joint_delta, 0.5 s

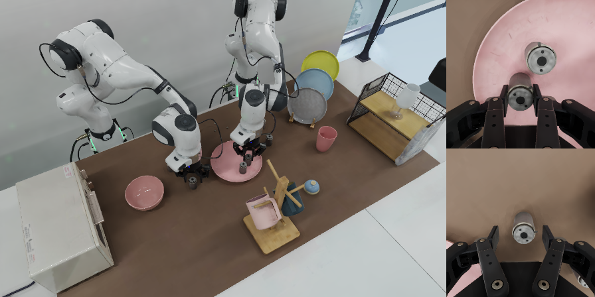R joints 16 11 7 -120 -1 131 58, 515 -167 53, 0 1 -100, -52 -85 -1, 62. L joints -22 18 -16 -111 6 129 -5, 524 88 48, 0 0 -100, -52 -85 1, 32. Camera 1169 -395 1100, -55 31 -78, 49 87 0

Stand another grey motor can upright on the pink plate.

R501505498488493518504499 L500501500500500500500468
